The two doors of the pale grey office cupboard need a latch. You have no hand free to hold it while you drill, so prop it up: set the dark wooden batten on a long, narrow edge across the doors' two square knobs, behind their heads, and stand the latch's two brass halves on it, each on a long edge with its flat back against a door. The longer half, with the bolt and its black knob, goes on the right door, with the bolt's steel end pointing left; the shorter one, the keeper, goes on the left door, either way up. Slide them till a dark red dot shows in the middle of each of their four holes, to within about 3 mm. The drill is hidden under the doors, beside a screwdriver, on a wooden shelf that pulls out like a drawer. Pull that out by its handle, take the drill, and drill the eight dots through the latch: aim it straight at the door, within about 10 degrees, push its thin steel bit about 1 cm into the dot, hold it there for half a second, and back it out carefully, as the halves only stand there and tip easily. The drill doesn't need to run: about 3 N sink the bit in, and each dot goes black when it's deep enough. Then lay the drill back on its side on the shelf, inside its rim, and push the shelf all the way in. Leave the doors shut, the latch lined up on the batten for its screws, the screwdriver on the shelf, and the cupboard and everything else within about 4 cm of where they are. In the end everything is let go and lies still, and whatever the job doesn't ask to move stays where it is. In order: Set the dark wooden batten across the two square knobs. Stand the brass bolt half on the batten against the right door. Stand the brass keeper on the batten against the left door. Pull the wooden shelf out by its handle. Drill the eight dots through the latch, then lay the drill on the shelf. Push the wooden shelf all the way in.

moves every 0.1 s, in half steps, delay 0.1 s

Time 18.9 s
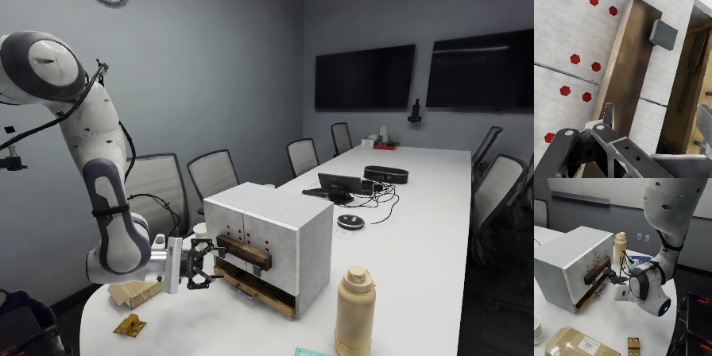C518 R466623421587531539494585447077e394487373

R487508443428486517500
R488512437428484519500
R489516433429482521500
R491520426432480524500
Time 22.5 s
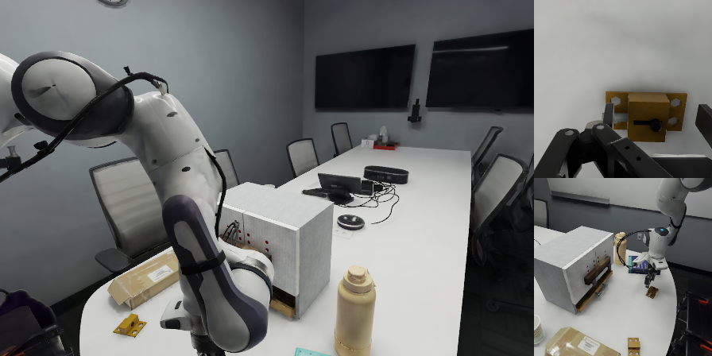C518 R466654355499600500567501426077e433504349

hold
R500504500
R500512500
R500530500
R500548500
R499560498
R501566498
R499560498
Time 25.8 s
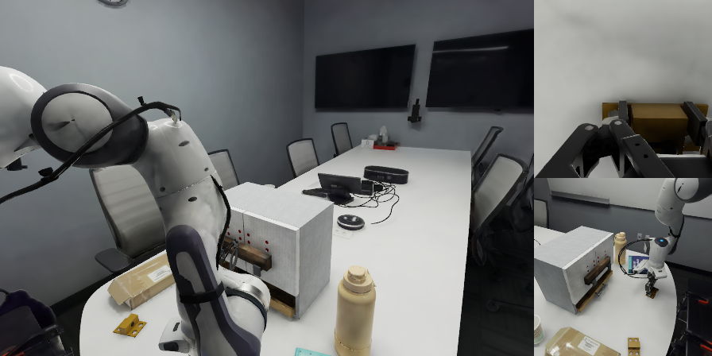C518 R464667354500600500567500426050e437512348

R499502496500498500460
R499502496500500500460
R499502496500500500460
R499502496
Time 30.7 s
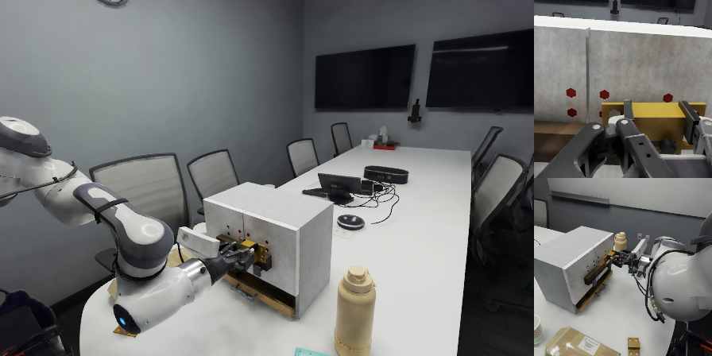C518 R486603415563503577577496437046e349532392

R501472535511498503490
R502480522507500502490
R504490509
R504498499
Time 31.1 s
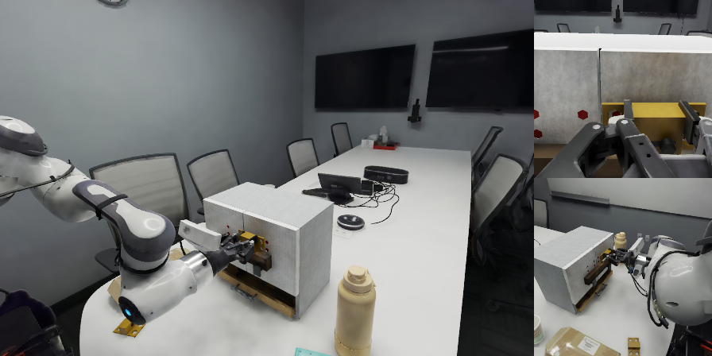C518 R486599420562500578578500438046e348532392

R503502495
R503504495
R501502496
hold
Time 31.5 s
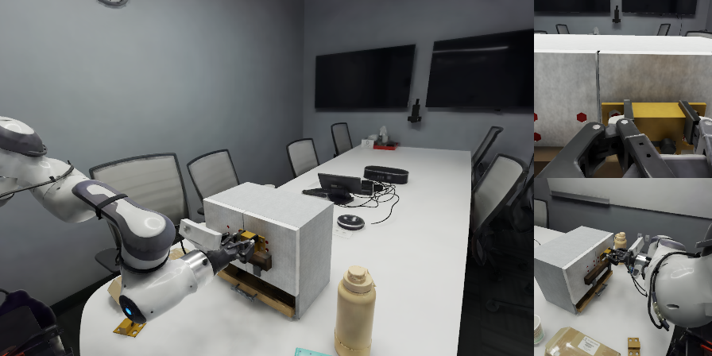C518 R486599420563500578578500437046e348532392

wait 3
R502502501
R503504503
R509510510499500502490
R515516517
R517520518
R520522520499500504490
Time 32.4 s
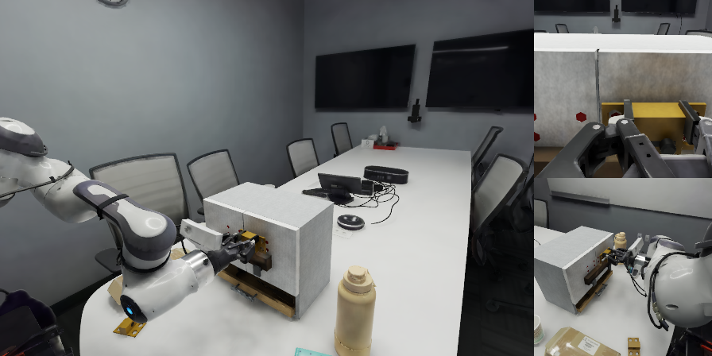C518 R487600421563500578578501437046e348533392

R517522516
R512520513e511516501
R509520510e507514502
R506520507
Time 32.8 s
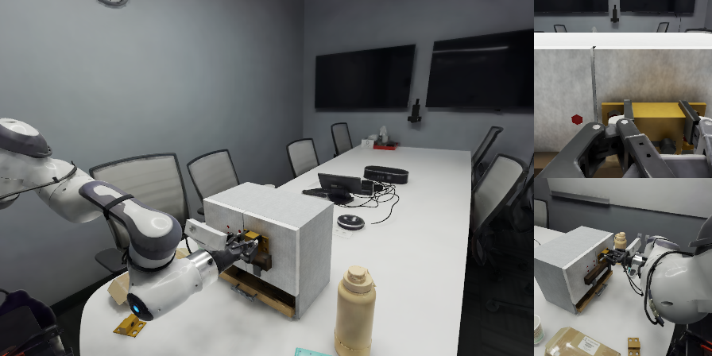C518 R489601423563500577577502437046e350533392

R504516507
R505514505
R505512505
R505510503
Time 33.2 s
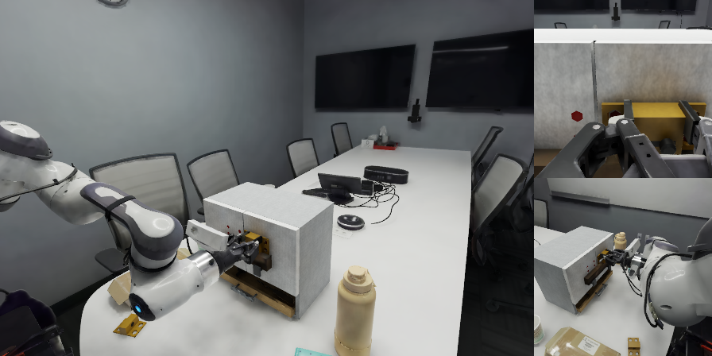C518 R489602424563501578578502437046e350535392

R504510501
R504510501
R502508501
R502508501
R501508502
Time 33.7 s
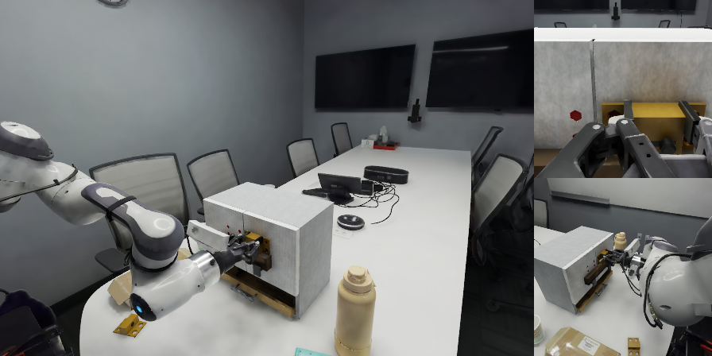C518 R490602424563501578578502437046e350535393

R501506502
R501506502
R499504502
R499504502
R499504502
R499504502
R499504502
R499504502
R499504502
R499504502
R501504502
R499504502498500501525
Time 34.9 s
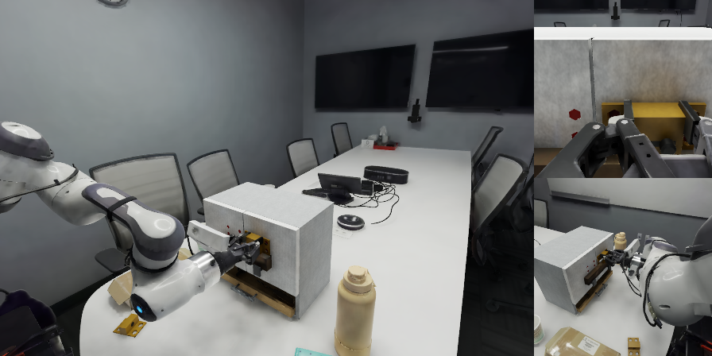C518 R490603424563501578578502437046e350535393

R499504502498500501525
R501504502498500501525
R499502498500500500518
R500500494500502500509
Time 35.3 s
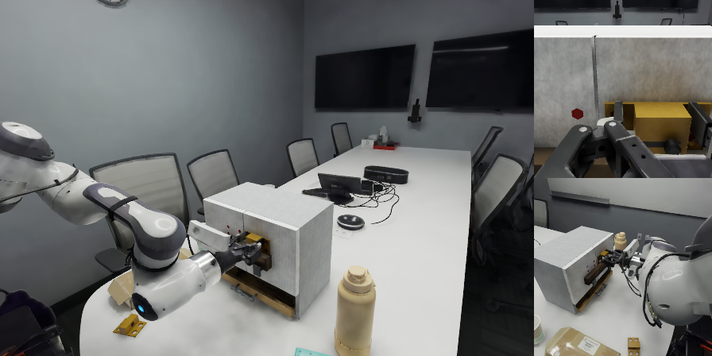C518 R490603425562501578578502438066e351535393

R500500492
R498500494
R497500495
R497500495
R497500495
R497498497
R495498497
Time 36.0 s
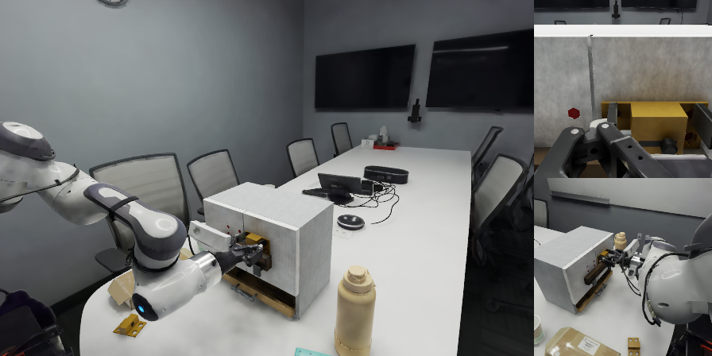C518 R490603424563502578578502437071e351535393

R490496492
R484492488
R473484474
R464478466
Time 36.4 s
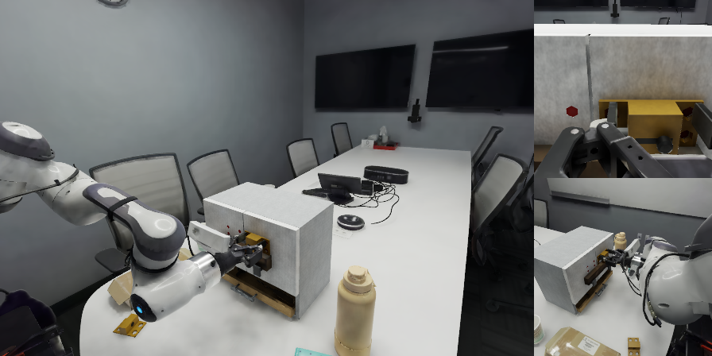C518 R490603423563502577577501437071e350535393

R456472460
R450468457
R435474463499502496486
R422484469493506496486
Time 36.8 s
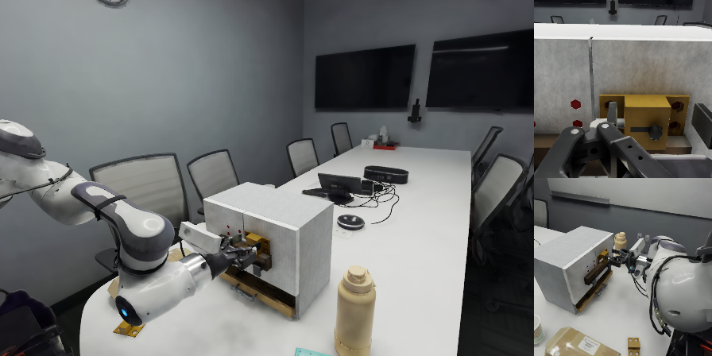C518 R486602417564504576577500436069e345533391

R399496479483514492489
R384506483475520490500
R360514485465526491500e371402424
R341520483457528493500e372384405
